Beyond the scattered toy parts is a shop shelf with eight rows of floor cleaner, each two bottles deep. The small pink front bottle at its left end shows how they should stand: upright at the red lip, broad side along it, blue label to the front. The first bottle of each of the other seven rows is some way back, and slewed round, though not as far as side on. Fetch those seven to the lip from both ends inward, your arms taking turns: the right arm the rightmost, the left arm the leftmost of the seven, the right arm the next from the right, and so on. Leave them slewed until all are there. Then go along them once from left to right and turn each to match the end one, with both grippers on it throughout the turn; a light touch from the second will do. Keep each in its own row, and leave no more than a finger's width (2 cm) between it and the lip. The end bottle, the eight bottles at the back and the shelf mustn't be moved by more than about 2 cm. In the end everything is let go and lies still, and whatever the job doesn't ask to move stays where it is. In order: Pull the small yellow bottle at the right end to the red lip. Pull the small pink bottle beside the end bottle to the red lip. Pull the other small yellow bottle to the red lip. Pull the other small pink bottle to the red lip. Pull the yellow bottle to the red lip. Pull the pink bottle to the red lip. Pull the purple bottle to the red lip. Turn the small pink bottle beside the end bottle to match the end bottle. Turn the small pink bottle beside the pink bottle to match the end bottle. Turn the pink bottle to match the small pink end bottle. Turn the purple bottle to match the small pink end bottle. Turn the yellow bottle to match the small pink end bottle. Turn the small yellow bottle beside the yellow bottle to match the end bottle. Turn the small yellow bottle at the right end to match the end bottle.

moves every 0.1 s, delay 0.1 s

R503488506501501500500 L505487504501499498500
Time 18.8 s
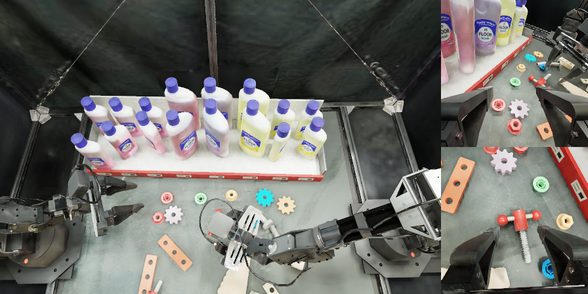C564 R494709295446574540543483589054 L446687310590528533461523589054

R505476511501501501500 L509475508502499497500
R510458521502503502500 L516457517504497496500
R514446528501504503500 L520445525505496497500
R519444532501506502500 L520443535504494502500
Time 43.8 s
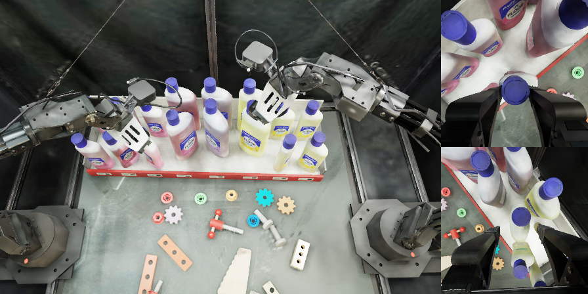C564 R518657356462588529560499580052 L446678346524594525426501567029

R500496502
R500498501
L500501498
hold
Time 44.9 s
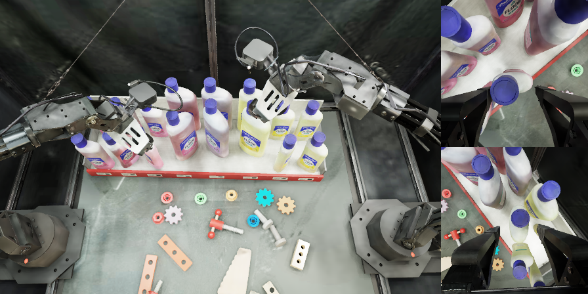C564 R518656357461587530560499580052 L446679345523594525426501568052

L500498503
L500498503
R500508500 L499486501
R500518500 L497474499
R501523499 L496461497
R502522500 L497456496
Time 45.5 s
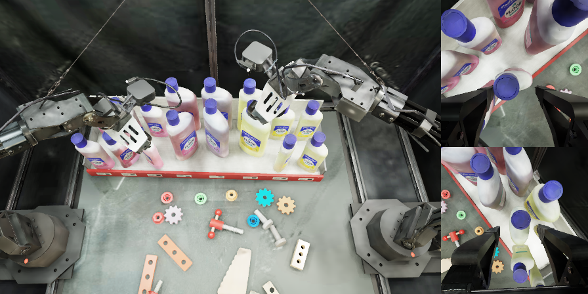C564 R517659357461587530560499580052 L445675344523594525426500567053

R502518500 L497459496
R502520499 L502466498
R502522499 L507472500
R502523500 L518479504503500498500
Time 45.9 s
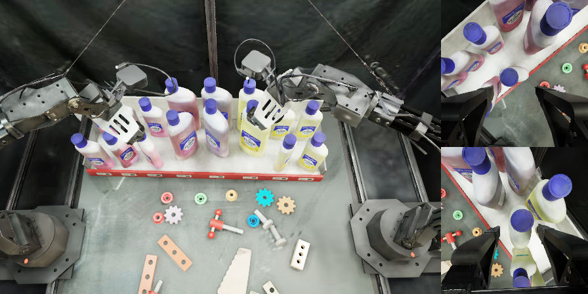C564 R517664357460587530560499580052 L444663344523594525425501567053

R502520500 L527485508504500496500
R502519500 L535492511505500496500
R502518500 L539495513506500495500
R502517499 L538496513505500496500
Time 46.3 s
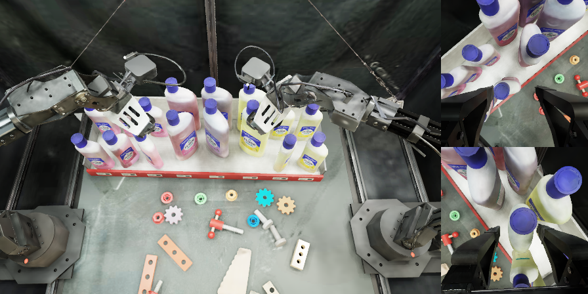C564 R517669357460586531560499580052 L453658346527592529425500566053

R502514499 L527496509504500497500
R502514499 L522497507503500497500
R502513500 L520497507503500497500
R502513500 L520497507503500497500
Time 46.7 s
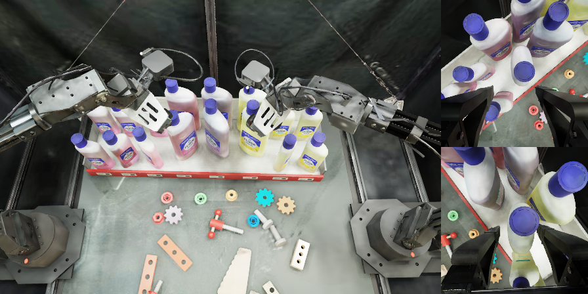C564 R517671357460586531560499580052 L461657349529590533425500566053

R502512499 L518496506503500498500
R502512500499499498500 L515496505
R502510499 L512497504501500498500
R502510499 L511497504
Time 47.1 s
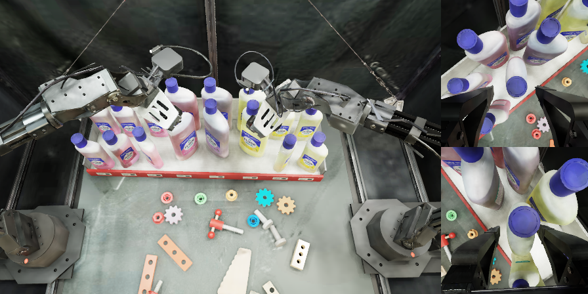C564 R517673357460586531559499581052 L467657352531588536425500566053

R502511499 L511497503502500498500
R501511499 L511497503
R502510499 L510496503
R502509499 L507496501
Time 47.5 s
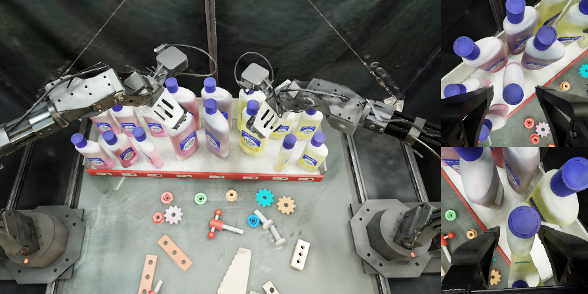C564 R517673357460586531559499581052 L470657353532587537425500566053

R502509499 L504497501
R501508499 L503496500
R502508499 L503497500
R501506498 L503497500
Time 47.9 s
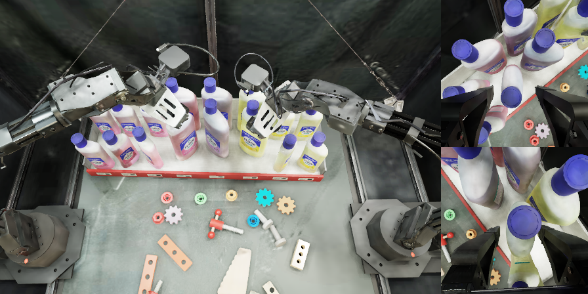C564 R517674357460586531559499581052 L471657353532587537425500566053

R501504500 L503498500
L502497499
hold
hold
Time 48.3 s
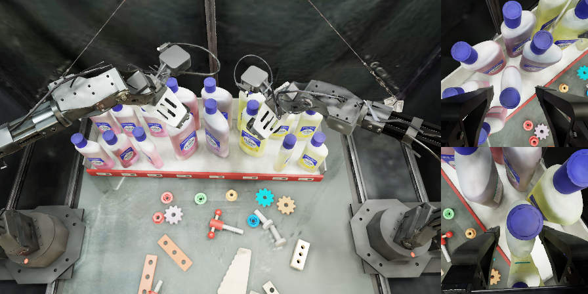C564 R518675357461587530559499581052 L471656353533587537425500566053

hold
hold
R500501500500500500460
R500499500500500501460
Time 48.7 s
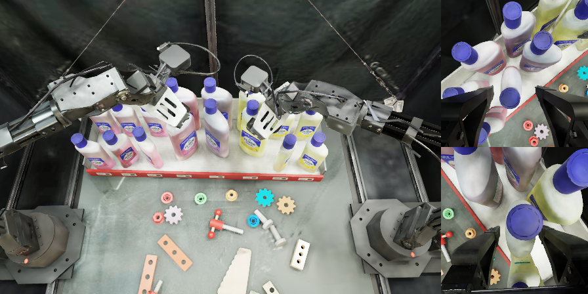C564 R518676357461587530559499581052 L471656353533587537425500566053

R500500499500500501460
R500501499500500500460
R500501499500500500460
R500496499 L500510500
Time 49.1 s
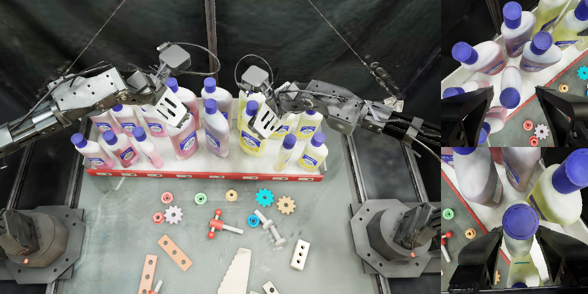C564 R518676357460587530559499581042 L471656353533587537425500566053

R500491499 L500519501
R499490485 L499526500
R496488473 L499526499
R494488474 L498518499
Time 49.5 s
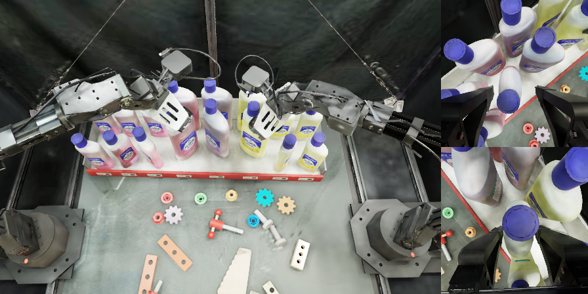C564 R519676356462588530560499580042 L472661353533587538425500566053

R492488473 L497519499
R494489476 L497521499
R495489481 L498517499
R495490488 L498517499
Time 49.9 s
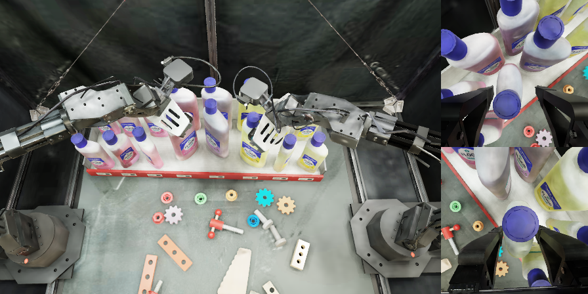C564 R518676349463588530560498580042 L472666353533587538425500566053

R496491494 L498517499
R497492497 L498518499
R496492497 L497515499
R497494497 L497513499
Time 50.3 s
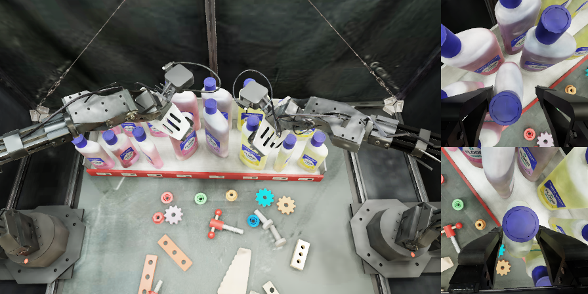C564 R518676346463588530560498580042 L472670353534586538425500566053

R496497497 L497513499
R497498497 L497514499
R496499497 L497516499
R497502496 L498516499
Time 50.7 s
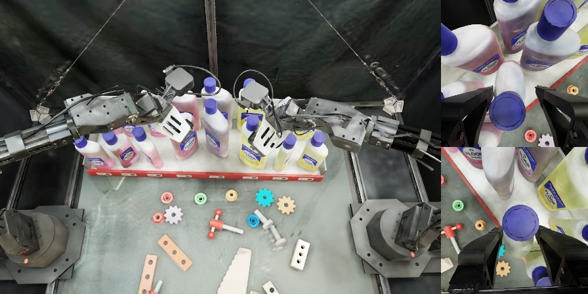C564 R518676346462587530560498580042 L472673353534586538425500566053

R497501497 L498512499
R497501497 L497510499
R496501496 L497507499
R497501496 L497507499
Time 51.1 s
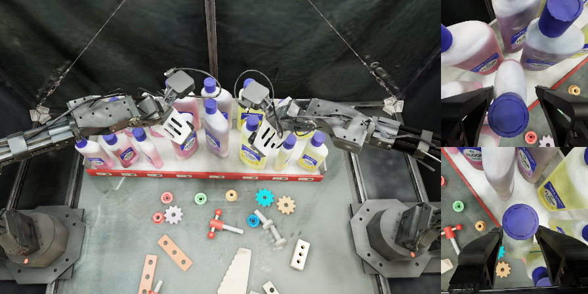C564 R518676346461587531560498580042 L472675353534586538425500566053

R497502496 L497506499
R497502496 L497506499
R497501497 L498504499
R497501496 L499502499
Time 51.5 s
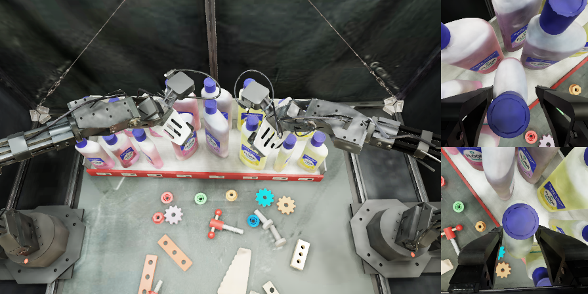C564 R517676346461587531560498580042 L472676353533587538425500566053

R497501496
R498501497
R498501497
R498501497
R498501497
R499501498
R499501498
R499501498
R499501498
R499501498
R499501498
R499500498
hold
R500502498
hold
R499501498
R499500498499500500514 L500500500500500499460
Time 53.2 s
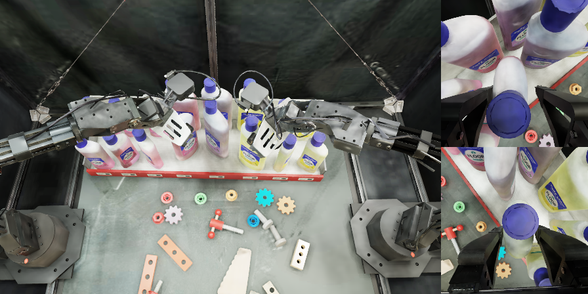C564 R517676346460586531559498580042 L471676352533587537425500566053

R500501499499500500512 L500500500500500499460
R500500499499500500510 L500500501501500499460
R503498504 L499500500500500500460
R503497507 L499500500500500500460
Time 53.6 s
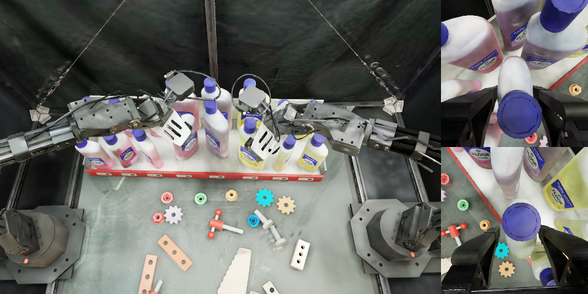C564 R516677344460587529559500581052 L471676353533586537425500566042

R503497506
R504497506
R502486505 L499496500
R501475503 L499491500
R499467502 L497489492
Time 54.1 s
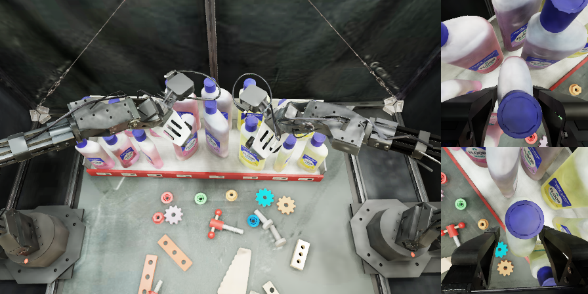C564 R517676345462588529560500580052 L471676352533587537425500566042

R498464502 L496488485
R498463501 L496489481
R498464501 L498489480
R498466500 L500490486502502498490
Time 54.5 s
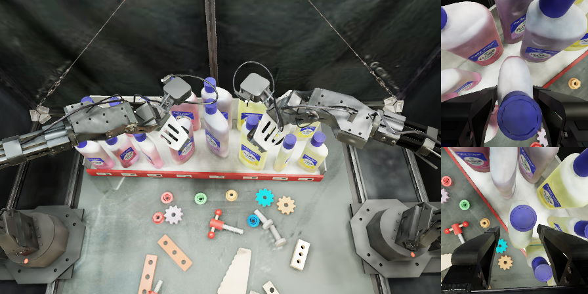C564 R517667345463588529560499580052 L469676348531588536424500565042

R497469500 L501491493502501498490
R497473500 L501492498
R497480500 L502492499502501498490
R498483499 L502494499
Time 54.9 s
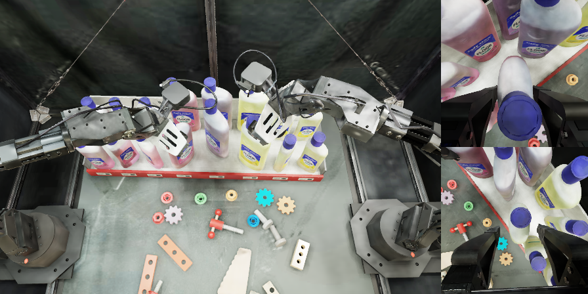C564 R517660346462588529560499580052 L469676346531588536424500565042

R498483499 L503496499
R497482499 L503496499
R497481499 L503498499
R497482499 L503499499
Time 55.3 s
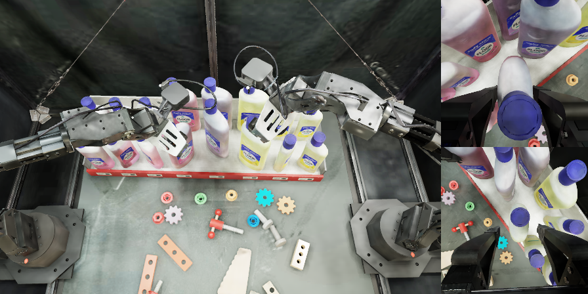C564 R517657346463588529560499580052 L469676346532587537424500565042

R497483499 L503501499
R497486499 L502501499
R497489499 L502501499
R497491499 L502501499
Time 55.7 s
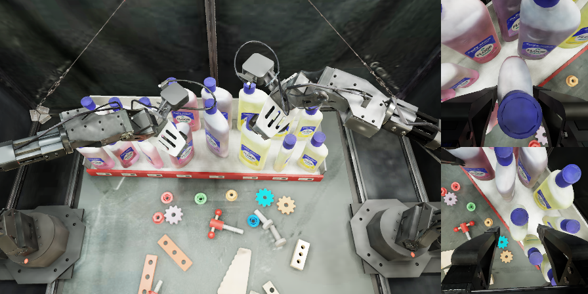C564 R518654346462588529560499580052 L469676346533587538424500565042

R497492499 L502500499
R497493499 L502500499
R497493499 L503501499
R498494498 L502501498
